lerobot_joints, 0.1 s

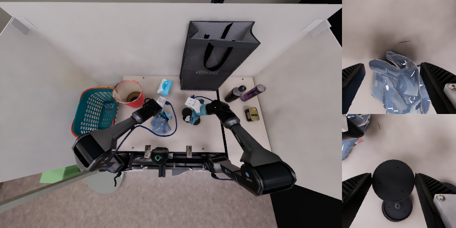R joints 10 89 -54 30 49 -69, 302 -135 79, 18 42 -89, 89 -46 -4, 74. L joints -42 105 -73 6 56 -25, 292 52 39, 13 -3 -99, -34 -94 -2, 93. Camera 110 -25 690, 28 0 -96, 1 -100 0
{"right_j1.pos": 9.9, "right_j2.pos": 88.5, "right_j3.pos": -54.4, "right_j4.pos": 30.2, "right_j5.pos": 48.7, "right_j6.pos": -68.5, "right_grip.pos": 78, "left_j1.pos": -41.8, "left_j2.pos": 105.3, "left_j3.pos": -73.4, "left_j4.pos": 5.6, "left_j5.pos": 56.2, "left_j6.pos": -25.0, "left_grip.pos": 98}

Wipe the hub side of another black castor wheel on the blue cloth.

{"right_j1.pos": 15.7, "right_j2.pos": 87.3, "right_j3.pos": -53.9, "right_j4.pos": 28.8, "right_j5.pos": 47.4, "right_j6.pos": -65.3, "right_grip.pos": 59, "left_j1.pos": -41.6, "left_j2.pos": 102.2, "left_j3.pos": -78.9, "left_j4.pos": 4.8, "left_j5.pos": 63.4, "left_j6.pos": -23.7, "left_grip.pos": 95}
